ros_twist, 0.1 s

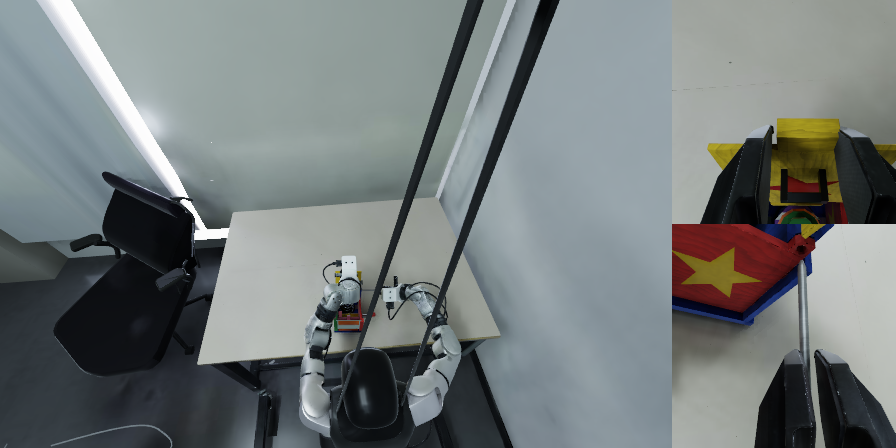R 393 -117 115, 45 71 -54, 82 -8 57, 4. L 422 2 241, 81 -6 -59, -8 -100 -1, 28. Camera -77 75 1094, 65 -4 -76, -9 -100 -2

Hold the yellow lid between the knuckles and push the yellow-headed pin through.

right_twist: {linear: {x: 0.000, y: 0.013, z: -0.004}, angular: {x: -0.02, y: -0.01, z: -0.04}}
right_gripper: {position: 0.000}
left_twist: {linear: {x: 0.000, y: 0.000, z: -0.005}, angular: {x: 0.00, y: 0.00, z: 0.00}}
left_gripper: {position: 0.020}
